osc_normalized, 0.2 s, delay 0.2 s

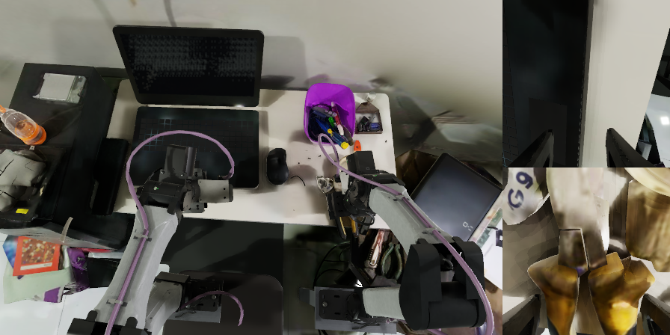R 251 -203 136, 1 -1 -100, 14 -99 1, 69. L 261 195 236, 34 -11 -93, -94 -10 -33, 35. Camera 56 58 1003, 33 1 -94, 6 -100 1

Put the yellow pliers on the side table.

[0.001, -0.008, 0.003, -0.001, -0.009, 0.000, -0.15, 0.000, 0.000, 0.000, 0.000, 0.000, 0.000, 0.20]
